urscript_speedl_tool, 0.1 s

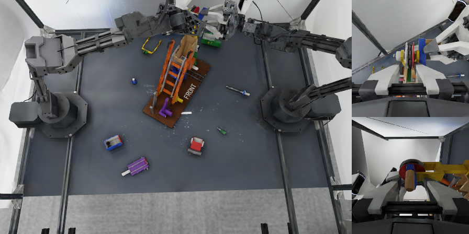R 82 657 551, -97 0 26, 0 100 2, 45. L 30 650 546, 34 68 65, 87 3 -49, 24. Camera 968, -1 95 30, 100 1 0

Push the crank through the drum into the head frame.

speedl(in_tool([0.004, 0.006, -0.144, 0.00, 0.00, 0.00]), a=5) # right
rq_move(66) # right
speedl(in_tool([0.009, -0.001, -0.060, 0.00, 0.00, 0.00]), a=5) # left
rq_move(157) # left
